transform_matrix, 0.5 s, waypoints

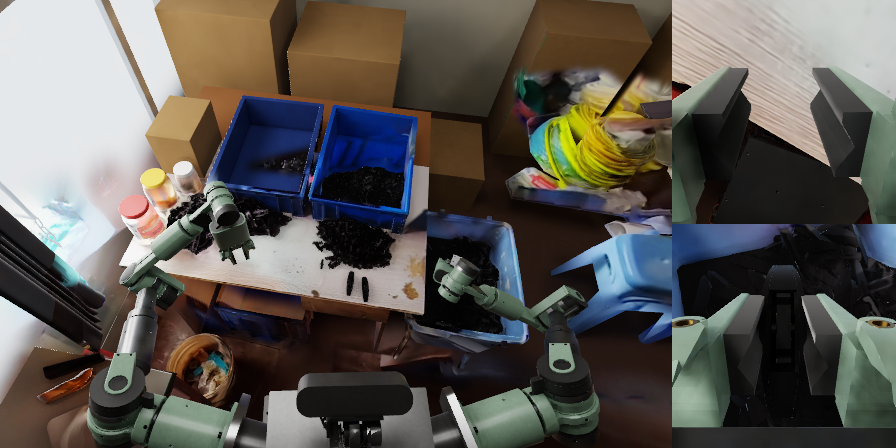R 512 -384 10, 63 -32 -71, -46 -89 0, 18. L 514 308 77, 0 0 -100, 41 -91 0, 30. Camera -117 36 1188, 56 -3 -83, -2 -100 1
right matrix: 0.629 -0.458 0.628 0.512 -0.326 -0.889 -0.321 -0.384 0.705 -0.002 -0.709 0.010; gripper: 0.018
left matrix: 0.911 0.413 -0.001 0.514 0.413 -0.911 0.005 0.308 0.001 -0.004 -1.000 0.077; gripper: 0.030

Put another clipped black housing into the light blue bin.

right matrix: 0.612 -0.505 0.609 0.521 -0.354 -0.863 -0.361 -0.439 0.708 0.006 -0.706 -0.010; gripper: 0.015
left matrix: 0.913 0.408 -0.002 0.513 0.408 -0.913 0.002 0.308 -0.001 -0.003 -1.000 0.077; gripper: 0.032
